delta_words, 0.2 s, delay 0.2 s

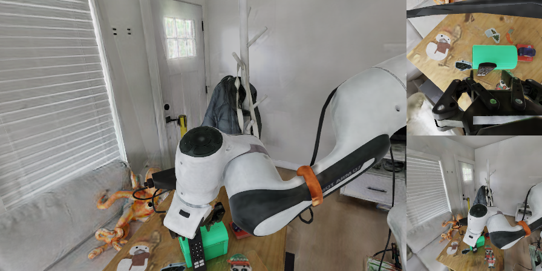R -50 450 463, -12 91 41, 94 -3 35, 66. Camera 597, -2 36 93, 100 6 0

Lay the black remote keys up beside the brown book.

R right 5 down 1 near 9 tipaway 15 tipleft 8 close 1
